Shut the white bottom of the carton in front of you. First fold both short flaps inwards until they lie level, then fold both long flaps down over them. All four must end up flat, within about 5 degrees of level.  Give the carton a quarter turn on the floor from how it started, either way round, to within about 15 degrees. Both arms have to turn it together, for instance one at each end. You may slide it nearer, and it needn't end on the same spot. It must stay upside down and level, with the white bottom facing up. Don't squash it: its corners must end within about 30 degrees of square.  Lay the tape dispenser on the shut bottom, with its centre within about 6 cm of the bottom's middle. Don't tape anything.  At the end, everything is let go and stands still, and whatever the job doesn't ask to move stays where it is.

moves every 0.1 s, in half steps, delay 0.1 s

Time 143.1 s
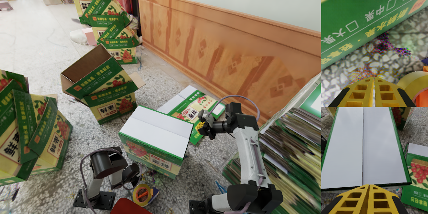C548 R548643339430564533545503589000 L470744315549580534558499419000

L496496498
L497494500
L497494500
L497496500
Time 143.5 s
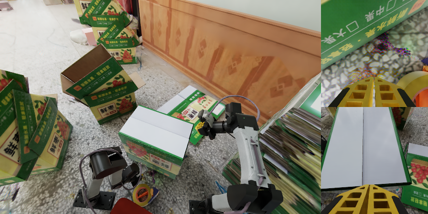C548 R548643339430564533545503589000 L470744315549581534558499419000

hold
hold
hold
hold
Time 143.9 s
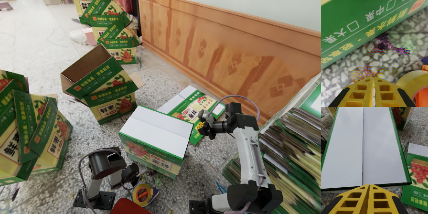C548 R548643339430564533545503589000 L470744314549581534558499419000

L500488497498506501514
L502478493498512504507
L508466488498522504508
L514464483498532501500
L519468476500542500514
